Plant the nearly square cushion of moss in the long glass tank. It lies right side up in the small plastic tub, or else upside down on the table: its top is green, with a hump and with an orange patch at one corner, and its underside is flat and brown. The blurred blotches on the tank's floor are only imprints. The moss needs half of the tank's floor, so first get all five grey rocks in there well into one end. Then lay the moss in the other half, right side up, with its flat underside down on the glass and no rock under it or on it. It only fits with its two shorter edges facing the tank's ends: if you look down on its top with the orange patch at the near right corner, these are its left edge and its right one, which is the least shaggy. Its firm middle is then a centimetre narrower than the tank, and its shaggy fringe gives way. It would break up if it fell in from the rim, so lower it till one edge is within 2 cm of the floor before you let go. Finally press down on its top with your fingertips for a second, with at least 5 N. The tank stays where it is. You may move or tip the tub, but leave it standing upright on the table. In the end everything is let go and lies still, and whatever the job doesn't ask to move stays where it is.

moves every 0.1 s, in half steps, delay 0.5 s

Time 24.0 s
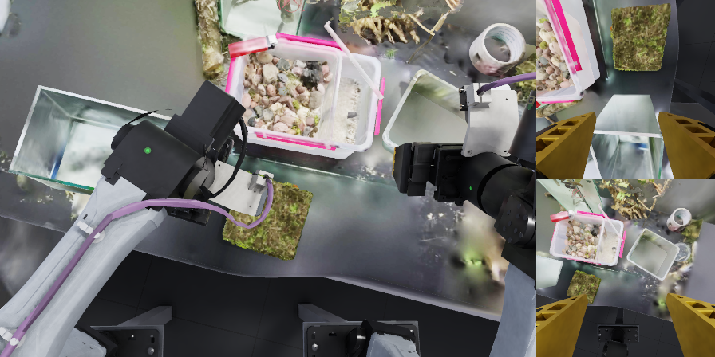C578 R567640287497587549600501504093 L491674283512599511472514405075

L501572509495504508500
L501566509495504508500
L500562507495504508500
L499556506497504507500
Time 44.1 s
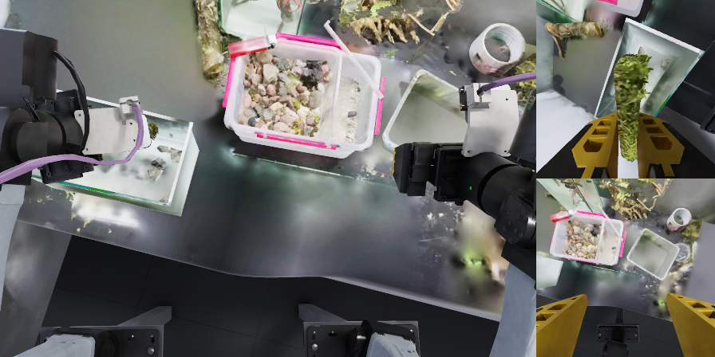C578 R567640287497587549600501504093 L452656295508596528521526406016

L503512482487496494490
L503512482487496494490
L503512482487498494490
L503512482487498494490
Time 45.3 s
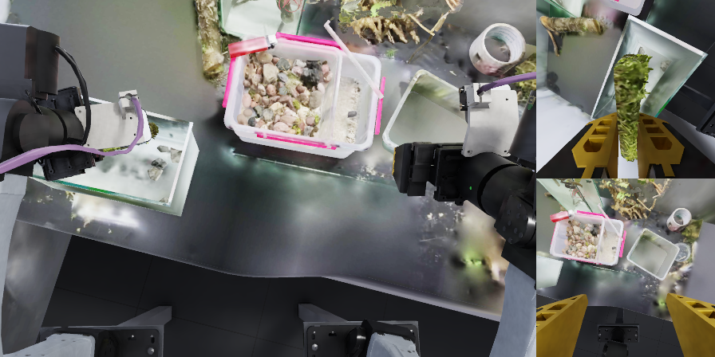C578 R567640287497587549600501504093 L452658295508596526524523406016

L500502496
L500502496
L500502496
L500502496
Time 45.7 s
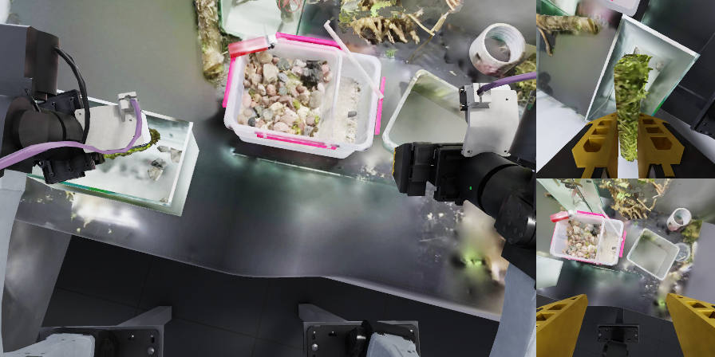C578 R567640287497587549600501504093 L452659294510597522525519405016

L500502496
L500502496
L500502496
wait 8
L500508500494496499490
L498512501493490497490
L497524507486480492490
L496536512479472489490
L496548517474464488490
L497546518473460486490
L497538518475456487490
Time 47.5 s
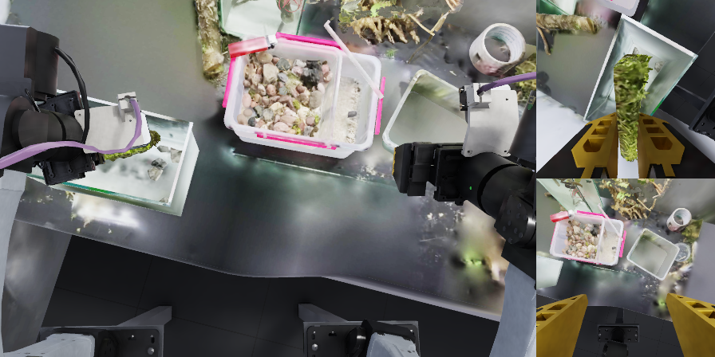C578 R567640287497587549600501504093 L452659293510597521526518405016

L496532517477454486490
L496526517480454487490
L498524515480454487490
L500524514478452488490
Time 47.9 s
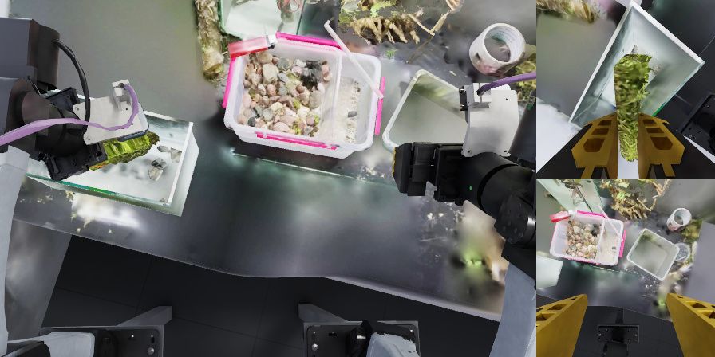C578 R567640287497587549600501504093 L451666295513599511542505409016

L501524513478452488490
L499524510479450489490
L498524508479450489490
L494526509478450488490
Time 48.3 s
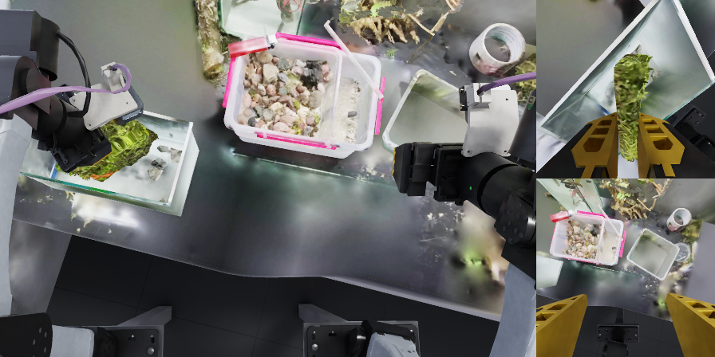C578 R567640287497587549600501504093 L449671297517598503562492422016

L494532509477450486490
L490538511477452486490
L492538510480456487490
L496532509485470488490
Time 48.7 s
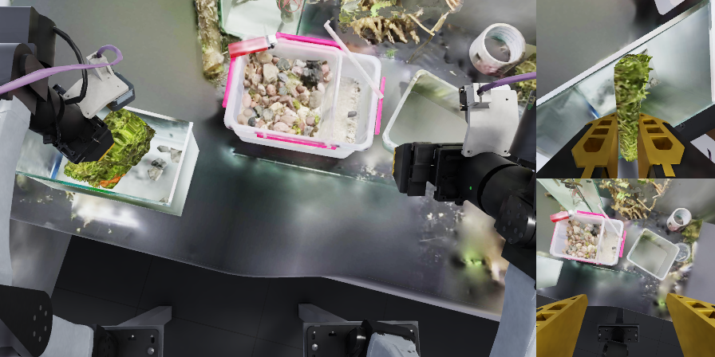C578 R567640287497587549600501504093 L448675298522598498578481440016

L498532508489478490490
L499532510492486491490
L499534510494490490490
L497536511494492490490
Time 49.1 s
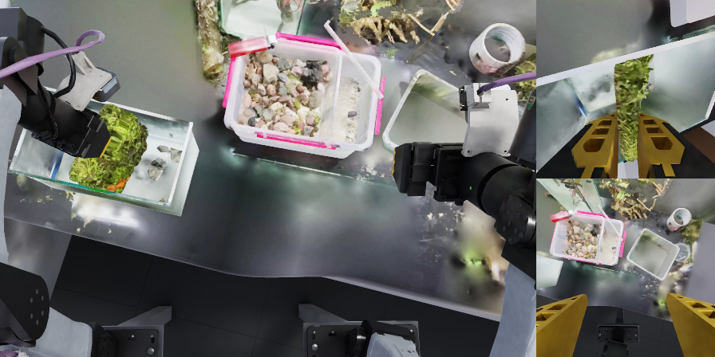C578 R567640287497587549600501504093 L446679299528596494588472461016

L496532509495494492490
L496530509496496490490
L498530508496496490490
L500528507497498492490
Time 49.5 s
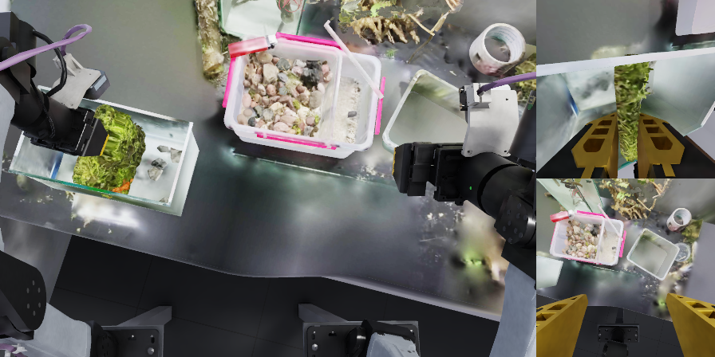C578 R567640287497587549600501504093 L445682299533594493590466474016

L503524508497500495490
L504520507
L504518507
L503516508
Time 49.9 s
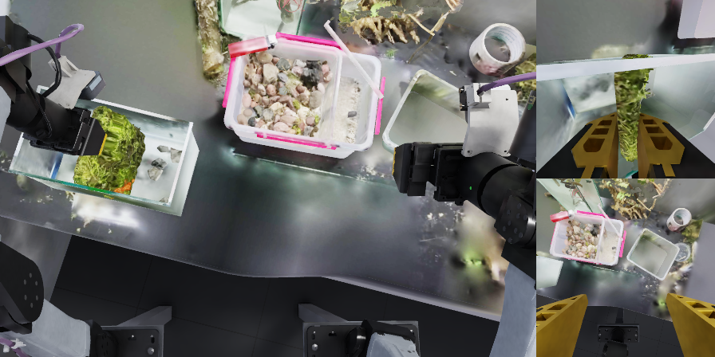C578 R567640287497587549600501504093 L444684299537593492590462478016

L503516508
L504516507
L504516507
L503514508
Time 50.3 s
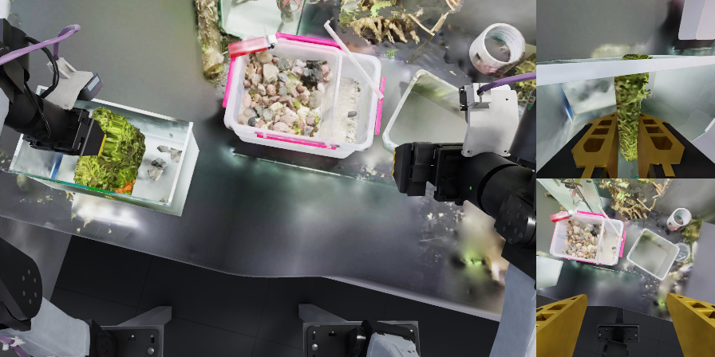C578 R567640287497587549600501504093 L443685299538592492590461480016

L503514508
L504514507
L504514507
L503514508
L503514508
L504514507499502498527
L504514507499502498527
L504514507499502498522
L503514508
L503514508
L501514506
L495512508501502502500
L487510510503502505500
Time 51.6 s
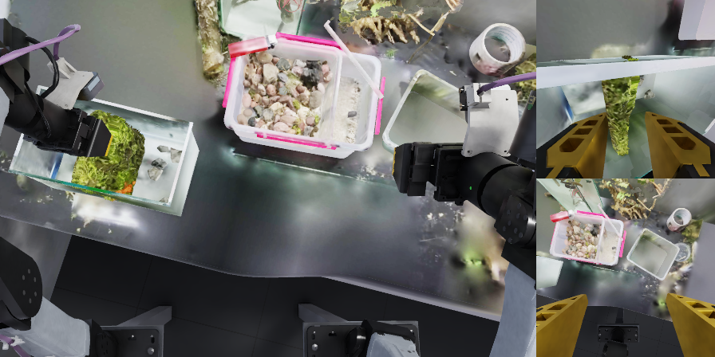C578 R567640287497587549600501504093 L443686299538592492590461480041

L471512513506504513500
L451512516508506521500
L455512514507508522500
L455504514511514526500
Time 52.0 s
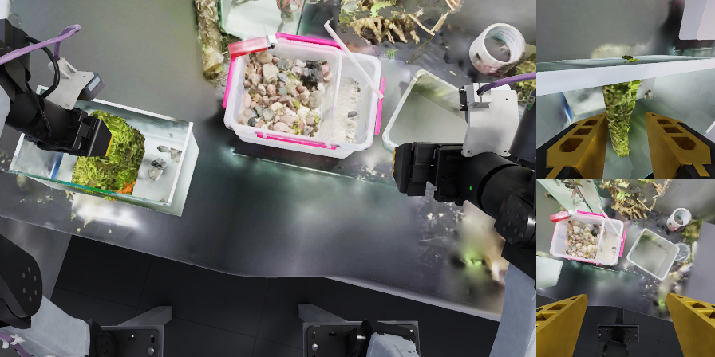C578 R567640287497587549600501504093 L443686300538592491590461480041

L456498516513522529500
L463486513519532531500
L474472511525540532500
L485460509529546531500
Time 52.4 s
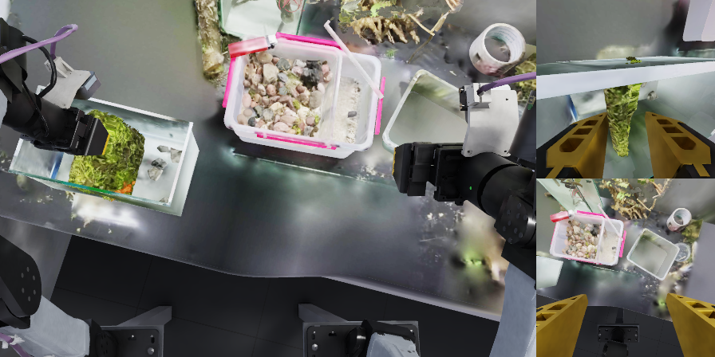C578 R567640287497587549600501504093 L440687300535594493591465480041

L491450508531550530500
L496456505526544526500
L495470503519536523500
L492484503519570519500
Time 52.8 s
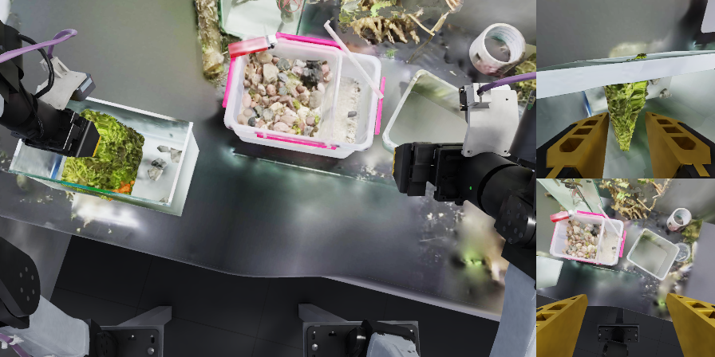C578 R567640287497587549600501504093 L436688301525596493592474471041

L492490503521610518500
L493490504525644517500
L496488505527660516500
L498488504528670515500
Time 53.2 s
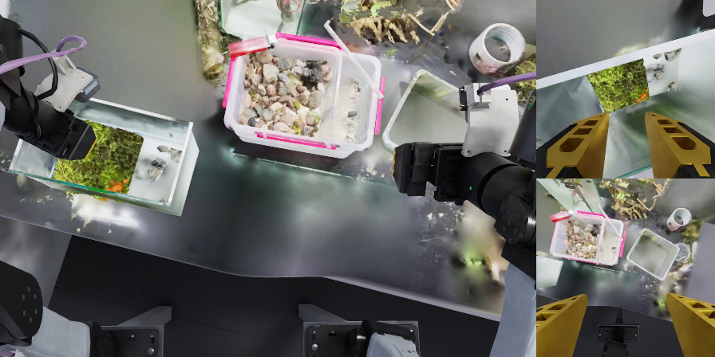C578 R567640287497587549600501504093 L436682301517599500587485454041

L498488504528674515500
L497488502523630514500
L497486502517584513500
L498486501512546511500
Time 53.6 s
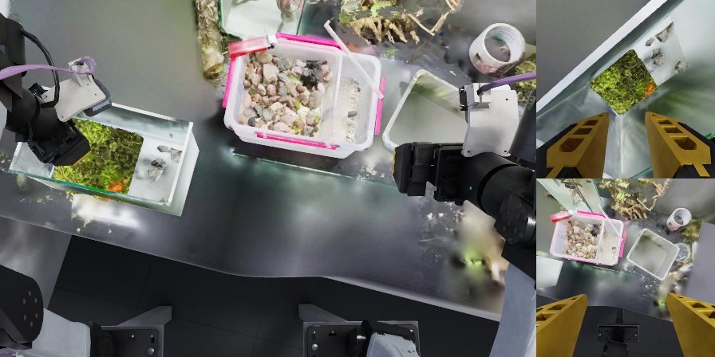C578 R567640287497587549600501504093 L436682301514599500551493414041

L498486501509526511500
L498488501508518509500
L498488501508514509500
L498488501506510510500
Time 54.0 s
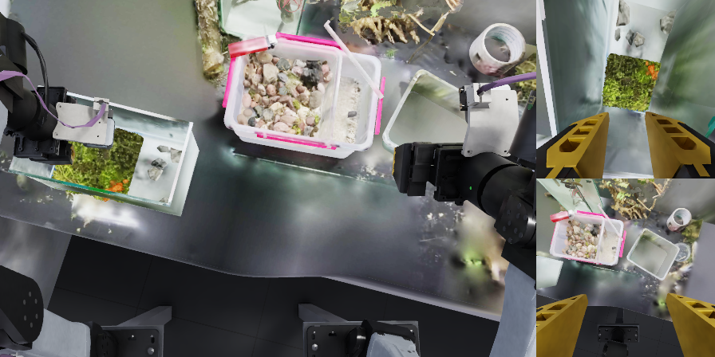C578 R567640287497587549600501504093 L436682300514599501489503401041

L497488499505510508500
L497486499505508508500
L497486499505508508500
L500486500505508508500
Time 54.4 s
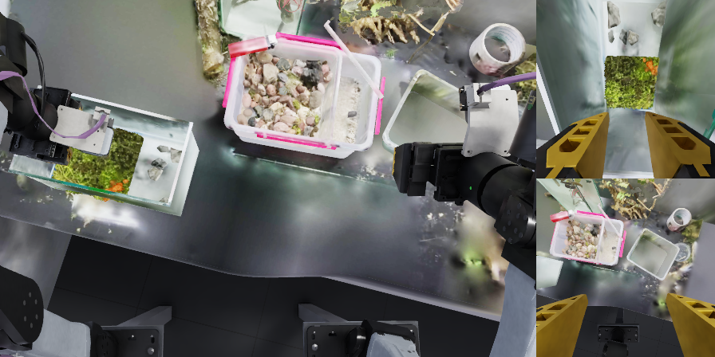C578 R567640287497587549600501504093 L436682300513599501482504402041

L499486498505508508500
L499486498505508508500
L502502499504508507479
L503516498501508506479
L508544495500508504488
L512564497498508504500
L514566500498508501500
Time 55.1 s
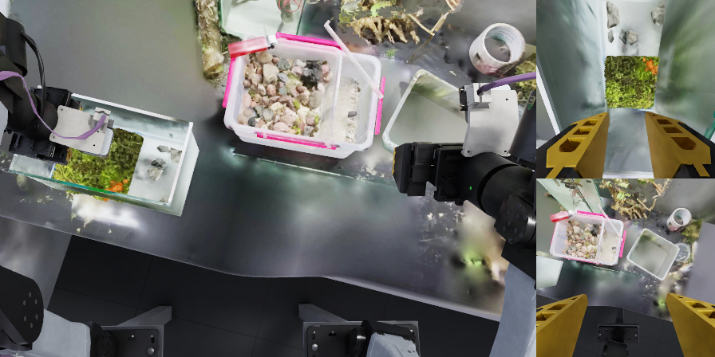C578 R567640287497587549600501504093 L436682301513599502481504402041

L514566508501508502500
L512568511500506500500
L515570509497506499500
L514558510497506499500
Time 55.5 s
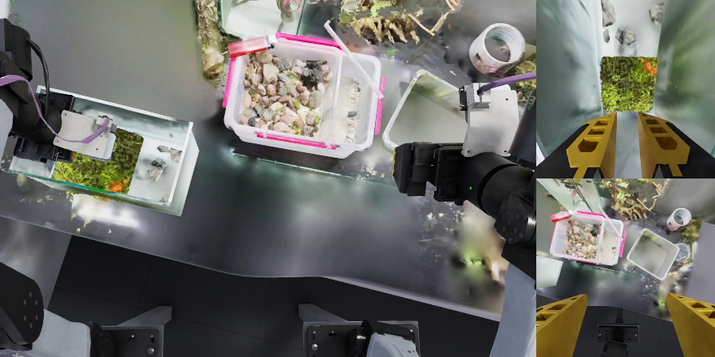C578 R567640287497587549600501504093 L436689298514599498481501402021

L512548509
L511540507
L510538505
L510536505
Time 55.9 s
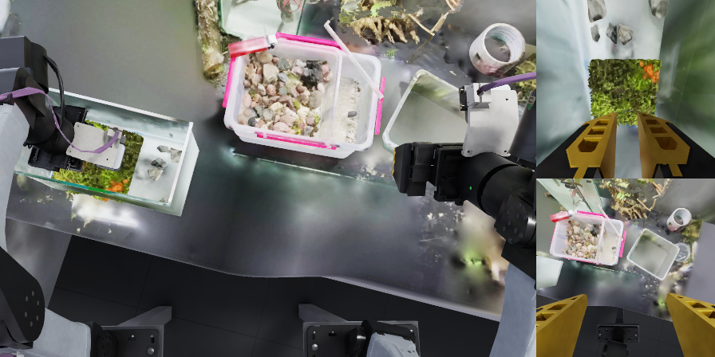C578 R567640287497587549600501504093 L437698298514599496480499402021

L511534503
L511530503
L510530501499504503500
L512534500
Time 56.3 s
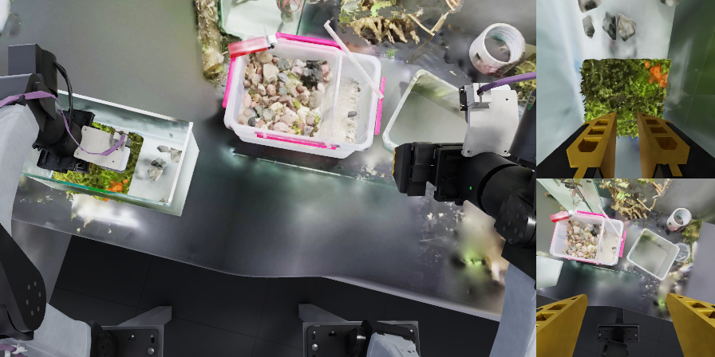C578 R567640287497587549600501504093 L438703298514599496480499402021

L510534501
L510532501
L512530500498506504500
L512530500497506502500
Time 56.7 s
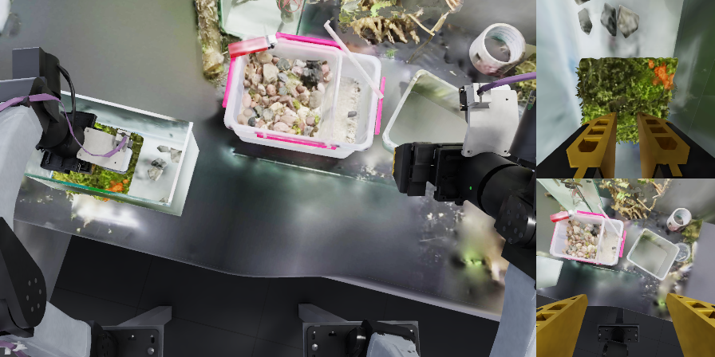C578 R567640287497587549600501504093 L438705299514599497480500402021

L512530500497506502500
L510530501498506504500
L510530501498506504500
L512530500497506502500
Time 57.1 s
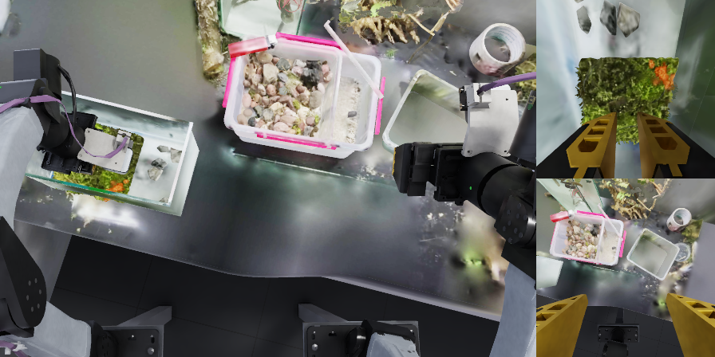C578 R567640287497587549600501504093 L438706299514599497480500402021

L510530501497506502500
L510530501498506504500
L510530501498506504500
L510530501497506502500
L510530501497504502500
L512530500497506502500
L512530500498506504500
L510530501497506502500
L510530501497506502500
L510530501497506502500
L512530500497506502500
L510530501497506502500
L510530501497506502500
L510532501497506502500
L510534501497506502500
L510534501497506502500
L509534499497506502500
L509534499497506502500
L509534499497506502500
L509534499497506502500
L511534498497506502500
L511534498497506502500
L511534498497506502500
L511534498497506502500
L511534498497506502500
L511534498497506502500
L511534498497506502500
L510534496497506502500
L510534496497506502500
L510534496497506502500
L510534496497506502500
L510534496497506502500
L510534496497506502500
L510534496497506502500
L510534496497506502500
L510534496497506502500
L510534496497506502500
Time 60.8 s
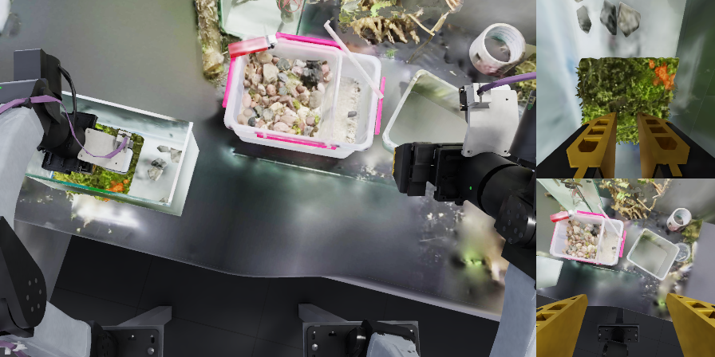C578 R567640287497587549600501504093 L438706299514599497480500402021

L510534496497506502500
L510534496497506502500
L510534496497506502500
L510534496497506502500
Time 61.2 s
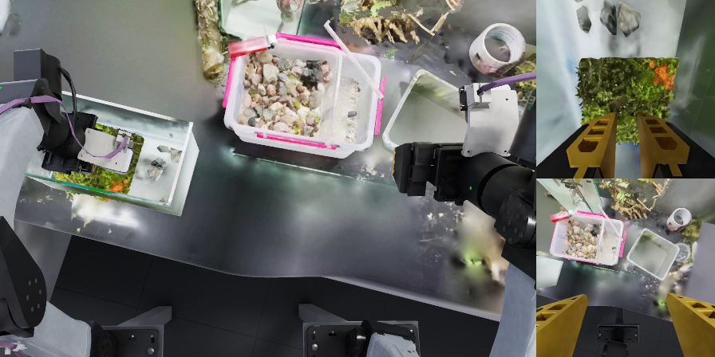C578 R567640287497587549600501504093 L438706299514599497480500402021

L510534496497506502500
L510534496497506502500
L510522496497506502500
L510510496499506503500
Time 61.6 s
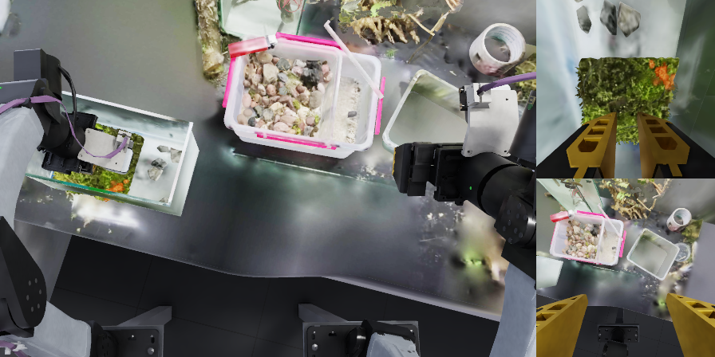C578 R567640287497587549600501504093 L438706299514599497480500402021

L511478498502504503500
L510446501507504503500
L510410501513504502524
L512376500517506501524
L513352494524504497514
L515348486525506494500
L516358476522506491500
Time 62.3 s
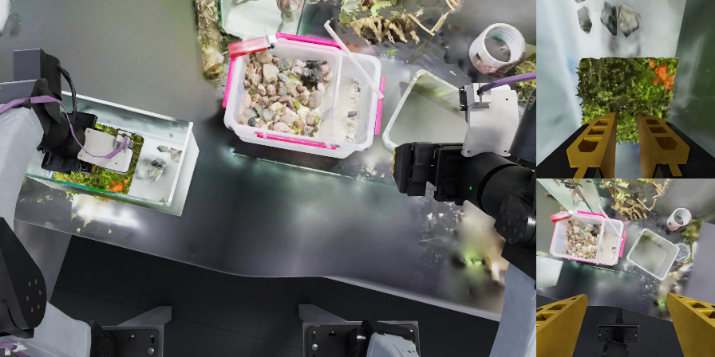C578 R567640287497587549600501504093 L438705299514599498480501402021

L516370473521506489500
L513398475517506489500
L510420478514506492500
L508450483507506496500
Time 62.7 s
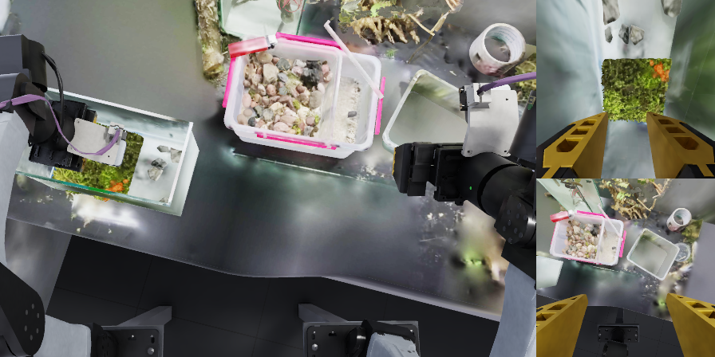C578 R567640287497587549600501504093 L438690301514599509479511403044

L506468487503506498500
L504476491
L503476493504504500500
L501476494506504501500
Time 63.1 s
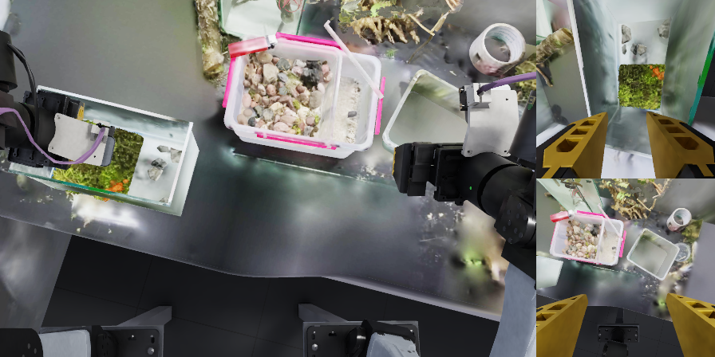C578 R567640287497587549600501504093 L440671299519596521480525405044

L501476497506504501500
L501476497506504501500
L501476497506504501500
L501476497506504501500
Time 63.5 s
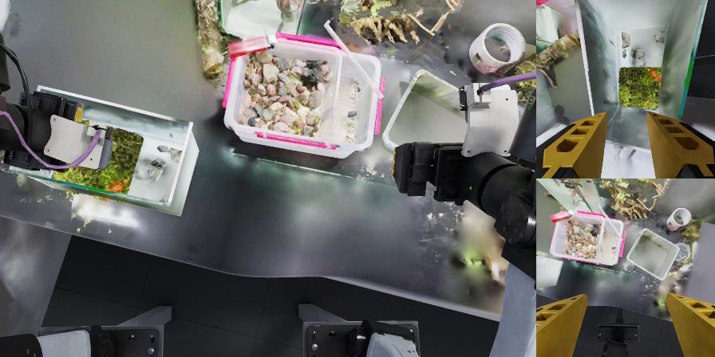C578 R567640287497587549600501504093 L441670298521596520480524405044

L501478497506504501500
L501480497506504501500
L500484496
L500484496
L500484496
L500484496
L500484496
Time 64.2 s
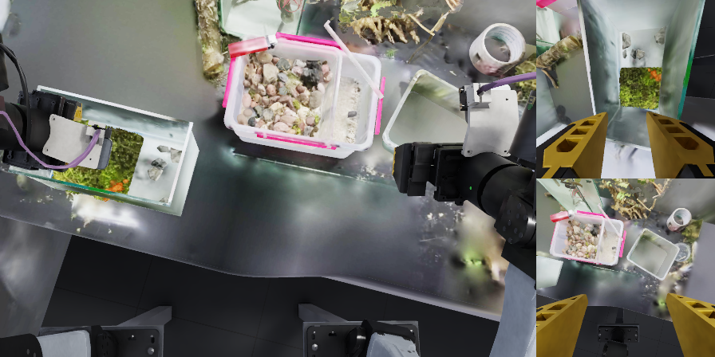C578 R567640287497587549600501504093 L441669298521596520479524405044

L501484497
L502488499
L500494500
hold
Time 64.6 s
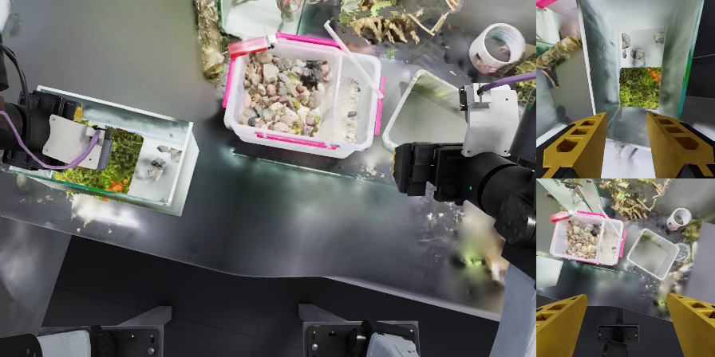C578 R567640287497587549600501504093 L441669298521596520478524405044

hold
hold
hold
hold
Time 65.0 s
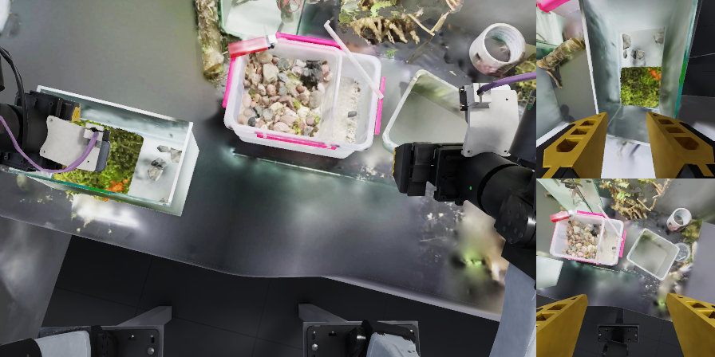C578 R567640287497587549600501504093 L441667297521595522478526406044

hold
hold
hold
hold
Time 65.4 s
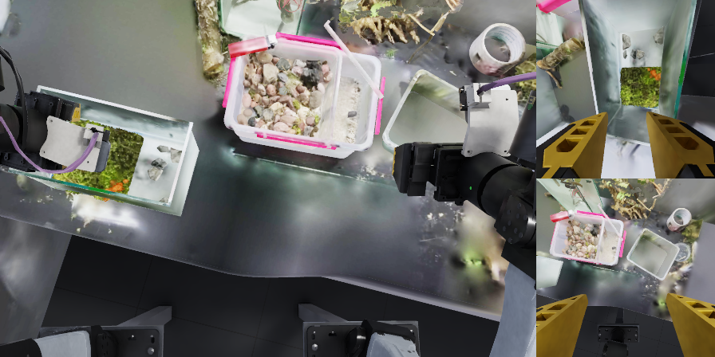C578 R567640287497587549600501504093 L441667297521595522478526406044

hold
hold
hold
hold
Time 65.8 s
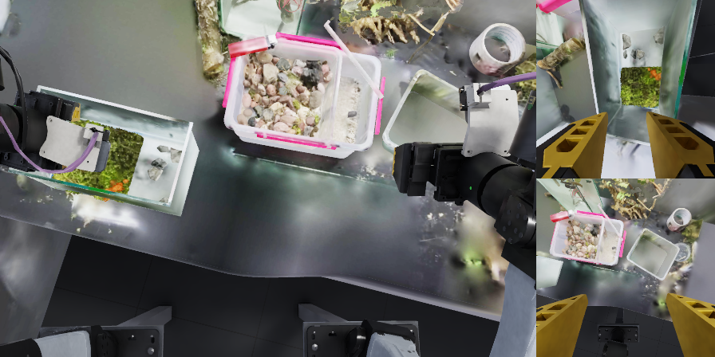C578 R567640287497587549600501504093 L441667297521595522478526406044

done
